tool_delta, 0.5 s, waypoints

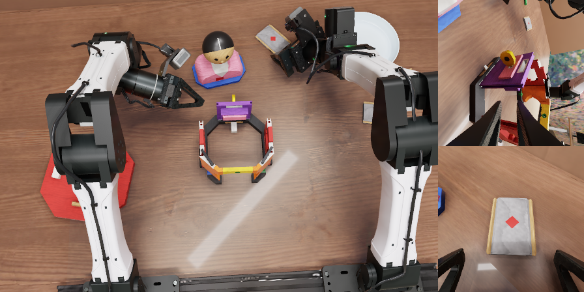R 162 824 557, -51 65 56, 73 -1 68, 92. L -61 752 367, 90 42 -13, 34 -85 -41, 17. Camera 850, -2 94 33, 100 2 0

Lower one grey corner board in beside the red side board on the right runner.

R498500516500500502501 L499500501500500500501
